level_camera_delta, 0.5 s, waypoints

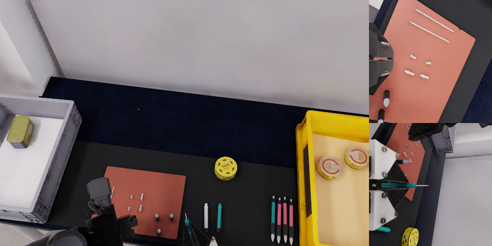R 13 913 255, -34 24 91, 94 1 35, 10. L -164 943 289, 3 89 45, 96 -16 23, 4. Camera 1001, 0 83 55, 100 0 0

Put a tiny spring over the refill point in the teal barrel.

R500500500500500500490 L576425508434419438497
